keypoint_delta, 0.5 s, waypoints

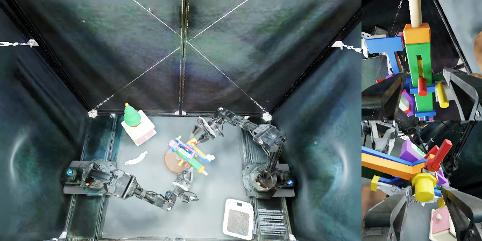R 92 1028 381, -70 17 -70, -57 -72 40, 42. L 71 1122 251, 56 0 83, -34 91 23, 51. Camera 1256, 2 90 44, 100 -2 0

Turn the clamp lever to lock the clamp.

R525481527497504506503507498 L500500500499504501502496499
